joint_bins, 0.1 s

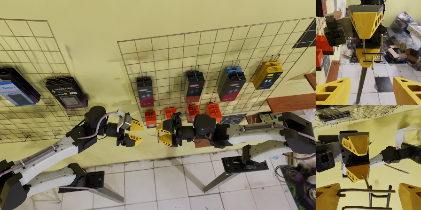R joints 70 76 36 35 -12 99, 107 6 436, 13 99 -9, -20 -7 -98, 63. L joints -49 60 37 5 50 2, 111 86 446, -16 -97 -20, -97 12 20, 46. Camera -192 29 1144, 52 -3 -85, -10 -99 -2

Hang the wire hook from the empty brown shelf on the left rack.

128 128 128 128 129 128 60 128 128 128 128 128 128 124
